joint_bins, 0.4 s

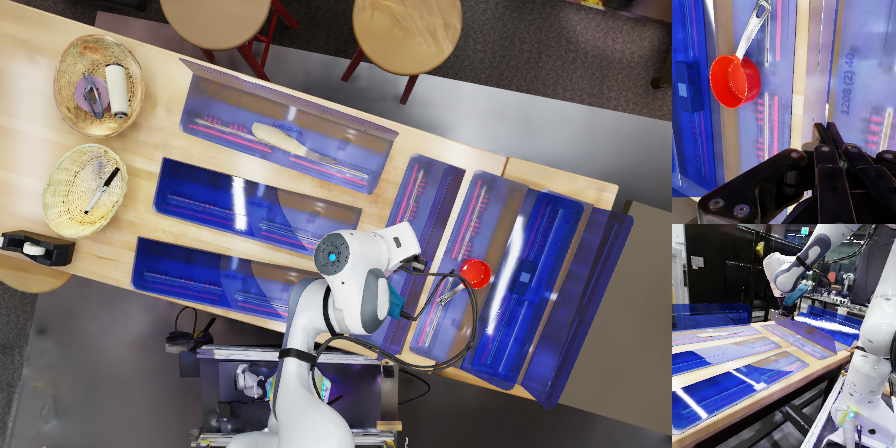R joints -2 -3 -19 -134 -42 123 23, 416 -284 113, -20 -53 -82, 25 79 -57, 3. Camera 650 -110 1101, -16 0 -99, 0 -100 0

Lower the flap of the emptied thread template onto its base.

144 160 143 136 97 96 182 0
